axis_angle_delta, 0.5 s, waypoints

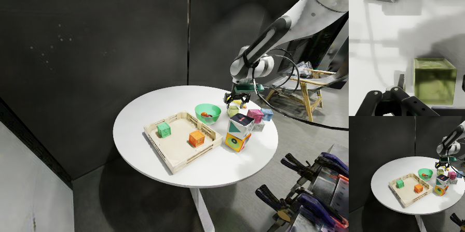R 627 -203 53, -3 1 -100, 60 80 -1, 80. Camera 277 484 476, 69 -45 -57, -57 -82 -4

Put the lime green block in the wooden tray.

position: 0.7 -0.3 -1.8; rotation: -0.59 -0.81 0.04 1.6; gripper: 8.0
